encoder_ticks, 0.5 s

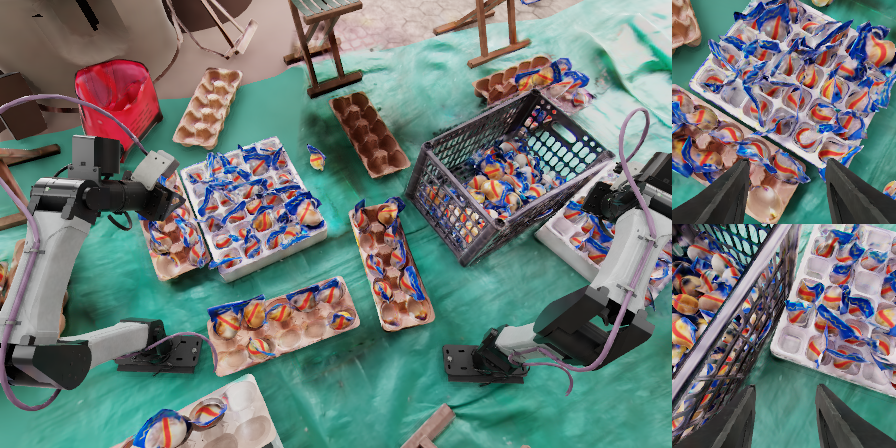R joints -37 83 85 -54 -3 -7, 310 -620 279, 52 -33 -79, -49 -87 3, 37. L joints -2 69 79 -66 16 23, 284 341 292, 52 -30 -80, -50 -87 0, 46. Camera -132 -14 966, 47 -1 -88, 3 -100 2
1631,2992,3015,1435,2017,1972,37,2021,2830,2947,1292,2233,2305,46

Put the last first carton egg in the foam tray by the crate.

1758,2890,2991,1305,2029,1986,45,2021,2830,2947,1292,2233,2305,47
